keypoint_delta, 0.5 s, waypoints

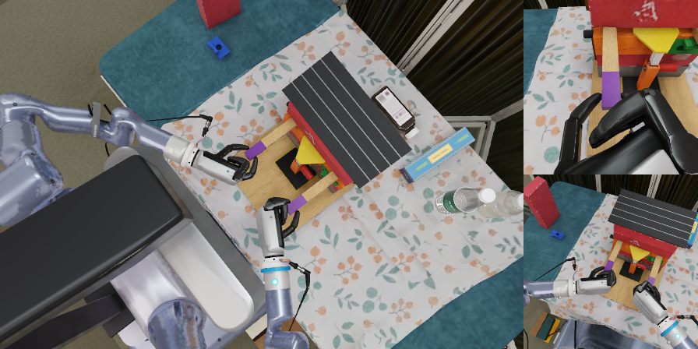R 75 942 69, 60 66 45, -60 0 80, 23, tips -36 72 128, -36 118 134, -33 84 80, -50 84 71, -68 90 65. L -25 941 202, 61 65 45, 59 0 -81, 23, tips 46 68 129, 50 115 135, 39 83 80, 54 85 69, 70 91 59. Camera 1108, 0 99 16, 100 0 0

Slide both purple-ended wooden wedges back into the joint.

R544500533486499517514499481t500500500i500500500m500500500r500500500 L544499533487501519514501482t500500500i500500500
